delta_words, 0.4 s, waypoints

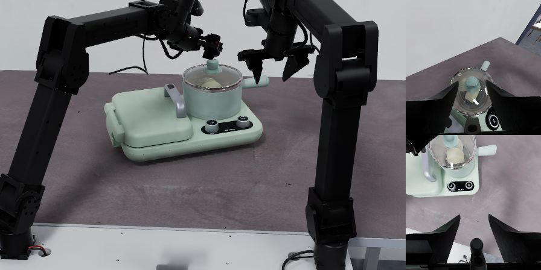R 151 522 1159, -9 94 33, 97 0 26, 62. L 9 525 1339, 50 57 65, 80 0 -61, 59. Camera 752, 0 50 87, 100 0 0

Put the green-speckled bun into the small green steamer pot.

R right 1 tipaway 1 open 1 L left 20 up 36 near 27 tipnear 1 tipleft 1 open 1
